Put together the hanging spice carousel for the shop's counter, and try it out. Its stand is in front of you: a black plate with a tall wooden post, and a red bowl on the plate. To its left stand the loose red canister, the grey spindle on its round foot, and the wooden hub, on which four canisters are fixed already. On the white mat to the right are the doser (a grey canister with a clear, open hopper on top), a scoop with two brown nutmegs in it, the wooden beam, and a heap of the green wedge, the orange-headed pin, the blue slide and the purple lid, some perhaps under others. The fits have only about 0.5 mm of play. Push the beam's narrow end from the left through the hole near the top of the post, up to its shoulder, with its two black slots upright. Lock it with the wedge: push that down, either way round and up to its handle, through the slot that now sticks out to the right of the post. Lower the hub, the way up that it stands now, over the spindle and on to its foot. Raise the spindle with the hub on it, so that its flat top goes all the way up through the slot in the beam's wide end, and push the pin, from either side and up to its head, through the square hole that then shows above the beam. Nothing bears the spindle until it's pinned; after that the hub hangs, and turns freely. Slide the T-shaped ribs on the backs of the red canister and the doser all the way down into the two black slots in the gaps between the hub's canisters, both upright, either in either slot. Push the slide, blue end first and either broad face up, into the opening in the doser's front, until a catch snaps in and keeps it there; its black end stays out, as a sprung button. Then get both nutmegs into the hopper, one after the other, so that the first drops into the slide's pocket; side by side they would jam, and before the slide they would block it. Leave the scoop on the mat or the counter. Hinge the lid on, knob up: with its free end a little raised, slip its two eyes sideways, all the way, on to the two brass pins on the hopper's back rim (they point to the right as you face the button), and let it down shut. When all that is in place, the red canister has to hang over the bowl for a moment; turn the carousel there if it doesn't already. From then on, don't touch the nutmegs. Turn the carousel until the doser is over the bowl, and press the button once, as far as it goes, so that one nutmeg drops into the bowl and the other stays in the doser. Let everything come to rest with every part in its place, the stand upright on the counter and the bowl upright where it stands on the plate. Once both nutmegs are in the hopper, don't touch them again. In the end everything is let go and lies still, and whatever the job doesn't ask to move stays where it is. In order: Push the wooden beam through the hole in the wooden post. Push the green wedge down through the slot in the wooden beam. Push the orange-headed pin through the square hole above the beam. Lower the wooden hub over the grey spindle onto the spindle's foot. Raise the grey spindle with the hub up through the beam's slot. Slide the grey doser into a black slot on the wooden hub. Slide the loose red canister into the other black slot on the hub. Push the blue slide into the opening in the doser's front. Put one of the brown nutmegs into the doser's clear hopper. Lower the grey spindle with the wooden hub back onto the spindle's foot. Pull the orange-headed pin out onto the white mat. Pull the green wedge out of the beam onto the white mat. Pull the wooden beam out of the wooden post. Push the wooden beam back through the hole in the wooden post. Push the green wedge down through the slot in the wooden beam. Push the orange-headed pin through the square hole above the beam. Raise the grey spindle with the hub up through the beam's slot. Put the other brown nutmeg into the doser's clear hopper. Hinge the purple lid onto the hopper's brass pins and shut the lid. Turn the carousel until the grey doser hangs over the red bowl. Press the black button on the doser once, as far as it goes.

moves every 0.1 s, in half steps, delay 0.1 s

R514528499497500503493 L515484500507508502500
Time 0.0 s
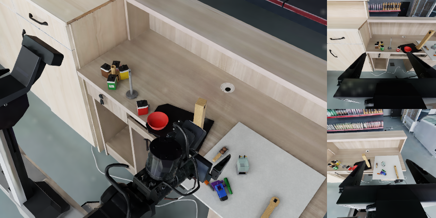C549 R524651355564525572574501433106 L379686446566515573574496433106

R528554497493500506493 L528464503514514507500
R547576488489508507500 L533458506515516511500
R536556489491510506500 L522476505508510508500
R532558490492506508493 L525478502509512510492
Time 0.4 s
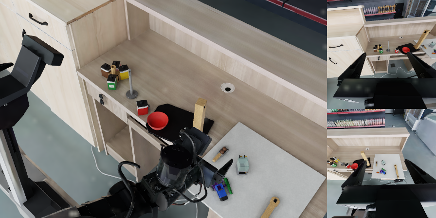C549 R528661355563529572575501434100 L384680446572513568568503427106

R534562496491502506493 L533476502514518515492
R543576489490506511500 L535472508514518515500
R540580494491504513493 L541476506512520516500
R541580492490504511493 L546476503512524516500
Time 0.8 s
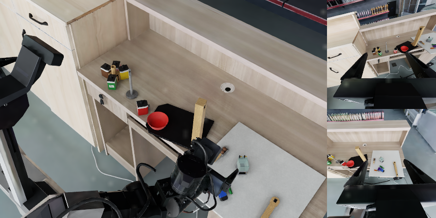C549 R533669355562533572576500435092 L390677446579514560558514420099

R537578493488502511500 L539478509512518516500
R537580493489502513493 L543480508512520514492
R538580495491502513494 L549478506514524513492
R535578493491502513500 L547482505512524514500
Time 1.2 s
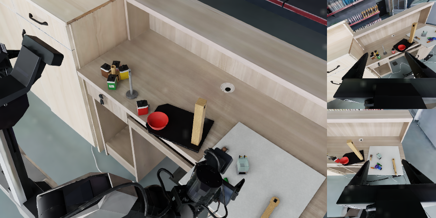C549 R540681355560539570576499435083 L398673447586517549544526414094

R533580492491502513494 L548484509513522511500
R535582493491502513494 L552484512515522511500
R531576492491502513500 L548488509513522509500
R531578492491502513494 L551488508515524509493
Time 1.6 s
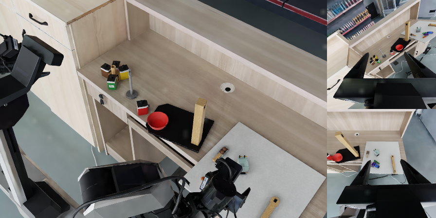C549 R547695354558545568576499435076 L409670448592521534525536410091

R533580492491502513494 L556488511516526508493
R527574493491502515500 L552492510512522507495
R527576493491502513494 L554496509514524505495
R533574494492500508494 L564496507517528504500
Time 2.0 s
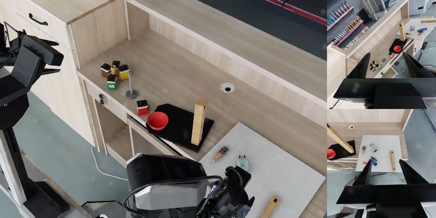C549 R552705354556550566576499435070 L417668450595522523511545411083

R527568493492502510500 L552500510514522505500
R527572491491502513494 L555502505515524502500
R531572492490500511495 L563502505519528501500
R529558493494502508500 L553506505513522501500
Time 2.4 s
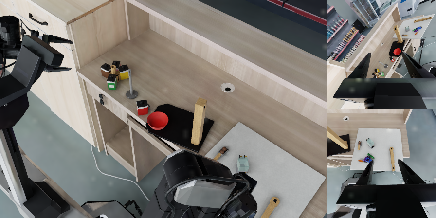C549 R558718354553556563577499436061 L429668450597522506493555417080

R529560493494502508495 L557510504514522499492
R532566494492502508495 L566510500520530497492
R525554494494502508500 L554512503515522500500
R525554492494502508495 L552518501514520499500
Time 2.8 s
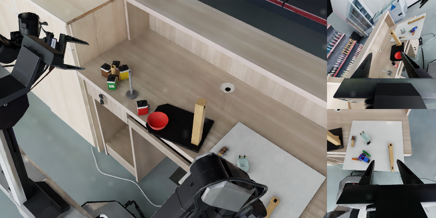C549 R562727353551560561577500436057 L439670451598521494482562424073

R529560493493502506495 L563518495519528493500
R525550494495502505500 L553520497514522497500
R521552493493502506495 L553526497514522497493
R527556493493500506495 L560524491518528491493
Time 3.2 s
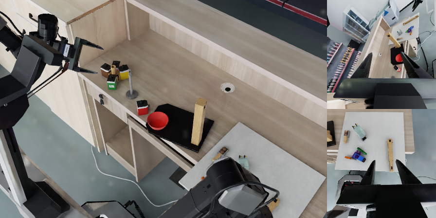C549 R567736353549564559577499437050 L449674450596519479472570435070

R523546494495500505500 L550524496513522493500
R520546491495502505500 L549534492513520493500
R523548492493502506500 L556534486519526487500
R519542493495502505500 L548532486515522492500
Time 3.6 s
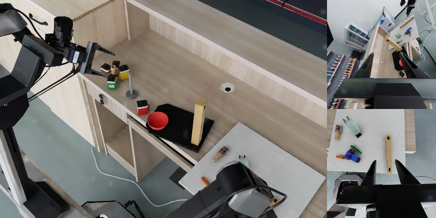C549 R571744353547567558578499437048 L459679448593515465467579448066

R519540493495502503493 L546538484513520493492
R519542493495502503493 L549536480517526485492
R517536494 L543536483514522488500
R511528493 L541546482512520489500
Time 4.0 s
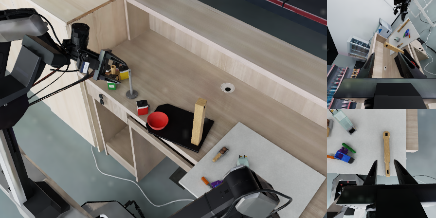C549 R574750353546569556578499437041 L467687446587514453464584459059

R511522493497500503500 L543546473515524484500
R511518493 L537542476512520489500
R509510496 L534550473512520489493
R505506495 L535550468514524482493
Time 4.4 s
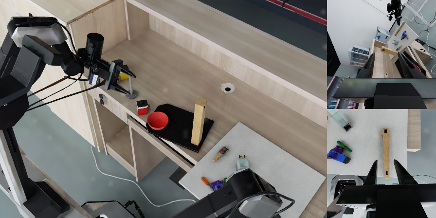C549 R575753353545570555578500437041 L474695441581511442468590471056

R503506495 L532546471511520485500
R505504495 L527554468511518485500
R505504495 L527550467512520481500
R505504495 L524548465510520483500
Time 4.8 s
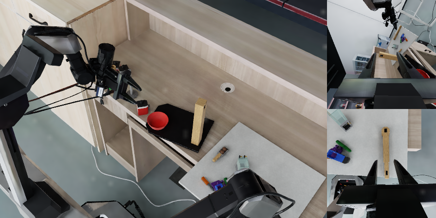C549 R575753352545570555578500437041 L479704435573506432475595482052

R503504497 L516532480506512490500
L510522483506508490493
L510518483507510488493
L509522479508510490500
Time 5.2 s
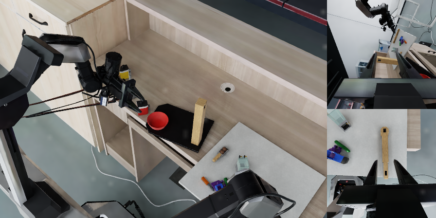C549 R576754352545570555578500437041 L481710432568504427480597487046

L508524482504508493500
L507516486504506493500
L507514488504506493500
L507512486504506493500
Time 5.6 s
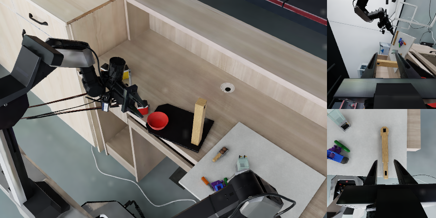C549 R576754352545570555578499437041 L481714430565503424482598489045

L505512488504506493500
L505512488504506493500
L506508490503504495500
L504504493
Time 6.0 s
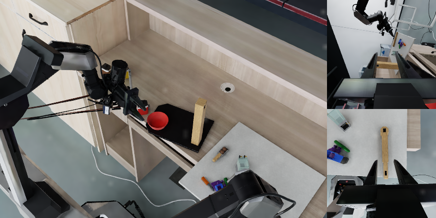C549 R576754352545570555578499437041 L482716428563503422484598491045

L503500495
L503498497
L503498497
L501500496
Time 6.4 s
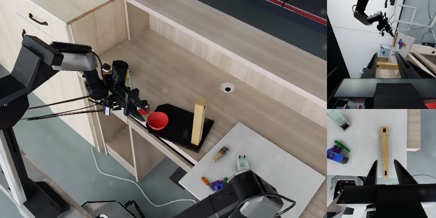C549 R576754352545570555578499437041 L482716428562503422486599492045

hold
hold
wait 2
R506516509
R512528516
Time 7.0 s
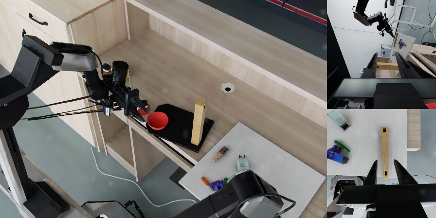C549 R577754352545570555577499437041 L482716427562503422486599492045

R513532517
R507528521
R506522517
R503516514
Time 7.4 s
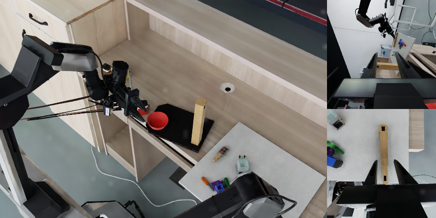C549 R579760354545571554577500436041 L482716427562503422486599492045

R503512512
R503512514
R505512513
R503510512
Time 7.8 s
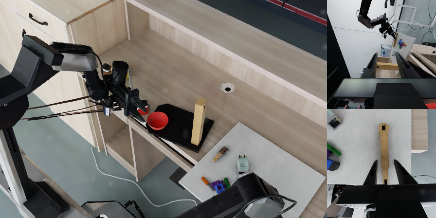C549 R580762356545571554577500437041 L482716427562503422486599492045

R500508510
R500508510500500502500
R500504510500500500460
R500502508500500500460
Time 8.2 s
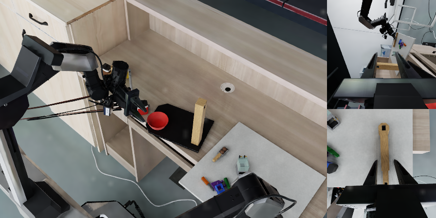C549 R581763356545571554577499436027 L482716427562503422486599492045

R498500507500498500473
R497500505500498500481
R497500505500498500481
R499500504500498500481
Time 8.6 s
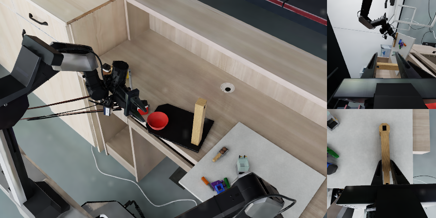C549 R581763357545571554577499436020 L482716427562503422486599492045

R499500504
R499500504
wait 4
R491470504500498500490 L503500497
R484442508500494502490 L507500494
R484424512502492500490 L508500492
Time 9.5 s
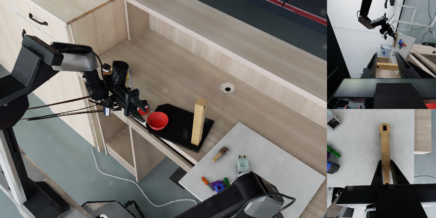C549 R578761357542573554578501438020 L483716427562503421486599492045

R477426522503486495490 L505500497
R459438533503480497490
R444448539502476501490
R465462525502484500490
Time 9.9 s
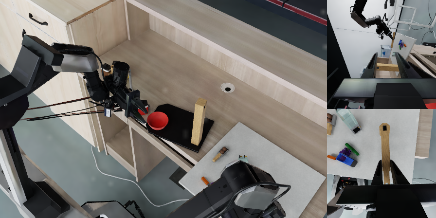C549 R571751363535573559585502448020 L483716426562503421486599492045

R465462525502484500490
R453460528500480502490
R441454537502474501490
R464462528503482497490
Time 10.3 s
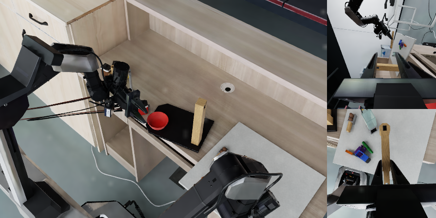C549 R562745368525573564592503460020 L483716426562503421486599492045

R463464526502484500490
R451462529500480502490
R444454539502474501490
R464464528504484499490
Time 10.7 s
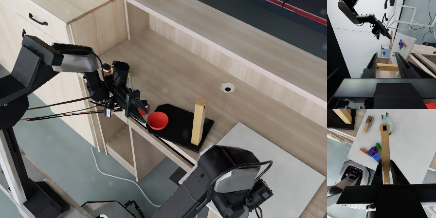C549 R553739373514574566596505473020 L483716426562503421486599492045

R466466527504484499490
R454464532502478500490
R442458541502474501490
R468464531504484499490
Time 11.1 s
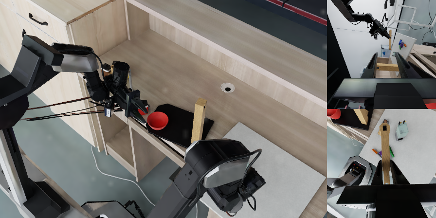C549 R545735378505574567598507484020 L483716426562503421486599492045

R468466531503482497490
R455468534504478499490
R442464541504474501490
R440466542504472501490
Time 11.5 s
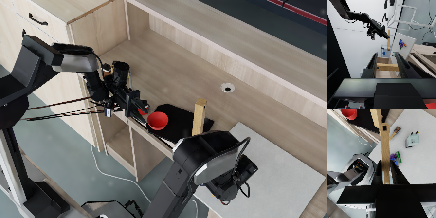C549 R534730384493573568600509500020 L483716426562503421486599492045

R441466544504472501490
R443470543502474501490
R441472544502474501490
R439472544504472501490
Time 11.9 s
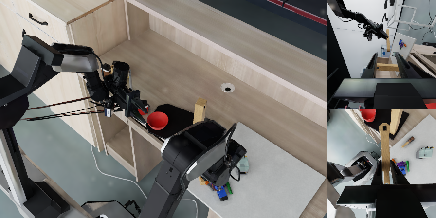C549 R524726391481573566598511516020 L483716426562503421486599492045

R440474542504472501490
R440476542503472503490
R440480540503474503490
R444482539503476503490
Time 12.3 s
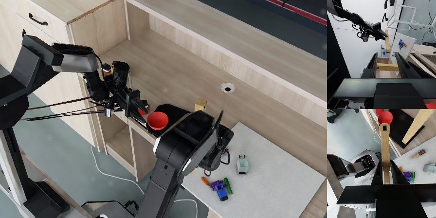C549 R512722398468572561593513534020 L483716426562503421486599492045

R463490524500484502490
R470492522500486502490
R472492519502488501490
R472492521502488501490
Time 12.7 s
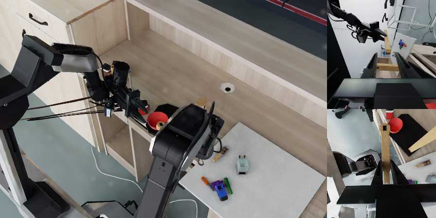C549 R504719403459571557588514545020 L483716426562503421486599492045

R477492516500490502490
R483494515500492502490
R486496512502494501490
R488496509502494500490
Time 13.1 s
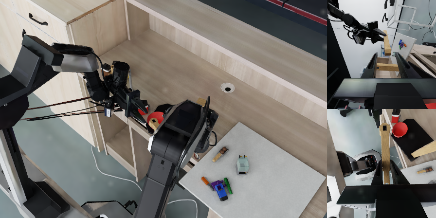C549 R500718405455571555585515551020 L483716426562503421486599492045

R488496509500494500490
R492496508
R494498508502496500490
R493498506
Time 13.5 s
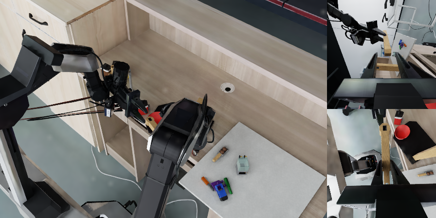C549 R498718407453571553583515553020 L483716426562503421486599492045

R497498505
hold
R503498503
hold
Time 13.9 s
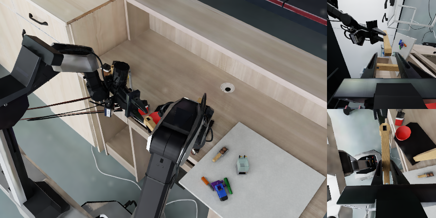C549 R497717407453570553583515554020 L483716426562503421486599492045

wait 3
L512502483500498498500
L523504469501498496500
L523506459
L518504467
L516500475
